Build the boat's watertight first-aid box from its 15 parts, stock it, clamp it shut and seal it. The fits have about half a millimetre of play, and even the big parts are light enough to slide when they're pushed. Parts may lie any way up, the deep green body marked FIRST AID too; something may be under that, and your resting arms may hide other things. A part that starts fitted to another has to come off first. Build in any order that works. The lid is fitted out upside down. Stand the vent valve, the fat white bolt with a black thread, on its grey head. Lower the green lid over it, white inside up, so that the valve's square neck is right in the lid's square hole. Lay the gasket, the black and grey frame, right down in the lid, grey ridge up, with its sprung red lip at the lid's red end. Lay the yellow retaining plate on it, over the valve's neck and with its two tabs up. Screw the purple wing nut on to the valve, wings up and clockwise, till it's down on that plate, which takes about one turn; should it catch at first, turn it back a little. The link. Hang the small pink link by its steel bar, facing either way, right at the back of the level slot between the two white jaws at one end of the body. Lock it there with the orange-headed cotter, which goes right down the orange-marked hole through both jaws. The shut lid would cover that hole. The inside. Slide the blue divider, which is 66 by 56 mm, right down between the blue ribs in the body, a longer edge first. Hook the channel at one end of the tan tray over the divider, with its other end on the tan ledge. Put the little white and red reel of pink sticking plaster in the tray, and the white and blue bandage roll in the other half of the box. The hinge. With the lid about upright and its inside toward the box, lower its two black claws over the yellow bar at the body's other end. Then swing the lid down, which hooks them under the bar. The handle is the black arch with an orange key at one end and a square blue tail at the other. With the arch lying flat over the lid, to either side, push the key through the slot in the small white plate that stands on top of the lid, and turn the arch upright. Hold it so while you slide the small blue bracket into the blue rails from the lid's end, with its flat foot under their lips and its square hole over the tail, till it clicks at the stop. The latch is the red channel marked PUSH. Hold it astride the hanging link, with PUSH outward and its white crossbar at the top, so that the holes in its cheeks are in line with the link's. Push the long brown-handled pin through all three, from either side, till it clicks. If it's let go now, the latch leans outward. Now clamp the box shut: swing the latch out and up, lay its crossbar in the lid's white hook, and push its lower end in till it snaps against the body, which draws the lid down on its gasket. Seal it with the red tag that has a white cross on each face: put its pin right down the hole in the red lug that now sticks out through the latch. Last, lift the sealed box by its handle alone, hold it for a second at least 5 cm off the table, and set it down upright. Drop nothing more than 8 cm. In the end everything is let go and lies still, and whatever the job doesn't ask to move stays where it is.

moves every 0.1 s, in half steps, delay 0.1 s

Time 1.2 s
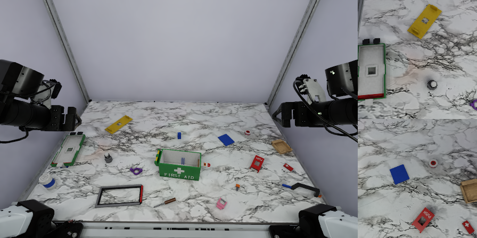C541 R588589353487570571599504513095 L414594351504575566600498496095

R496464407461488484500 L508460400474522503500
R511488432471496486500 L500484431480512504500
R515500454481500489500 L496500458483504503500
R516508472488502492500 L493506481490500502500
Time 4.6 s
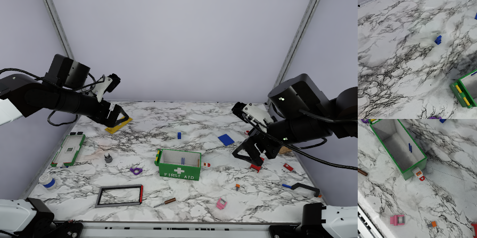C541 R548600333454579540564499577095 L452595367545568558581497441095

R459520494502478505500 L523504509508510497500
R463518493502480505500 L515504505505508498500
R466520493500482504500 L513506502504506500500
R464518492500482504500 L511506501503506499500
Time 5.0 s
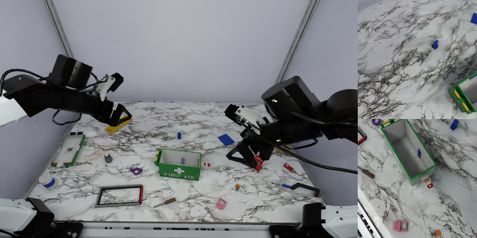C541 R544601333450578538558498581095 L454595368547567558579498439095

R464520492501482503500 L511506501503506499500
R467522491501482503500 L511506501503506499500
R471520491499484502500 L509506500
R478516494499488502500 L507506499
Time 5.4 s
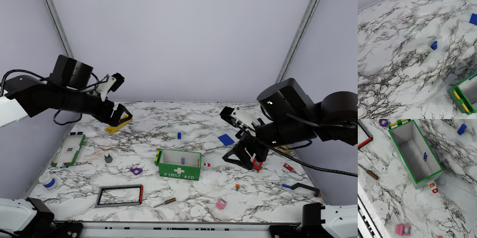C541 R541602332447577536554498584095 L454596368548566558578498438095

R482514496499490502500 L504502500
R485512495499490502500
R485512495499490502500
R486512493499492502500
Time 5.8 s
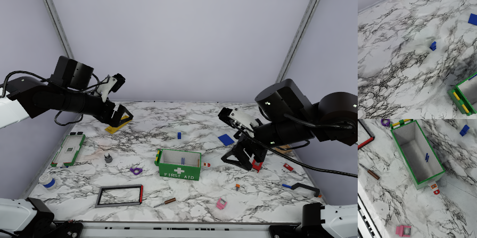C541 R540602332447577535553498585095 L455596368549565558577498437095

R487512494499494502500
R493508497
R496502498
R497500501
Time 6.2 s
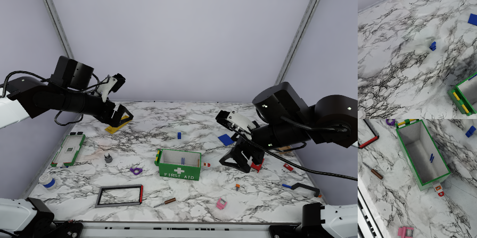C541 R538604331445577533550499586095 L455596368549565558577498437095

hold
hold
hold
hold
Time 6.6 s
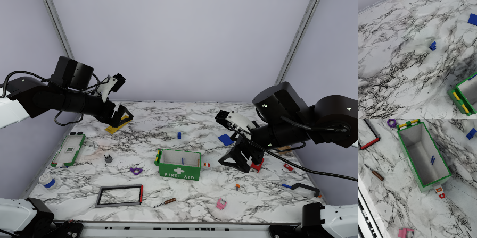C541 R538604331445577533550499587095 L455596368549565558577498437095

R519502520502510501500 L472506509503488499500
R536502540505518503500 L442510519504478497500
R535500537505518503500 L446506516505478498500
R543492545508522506500 L429490524511472496500
R546486548512522508500 L426480524514470494500
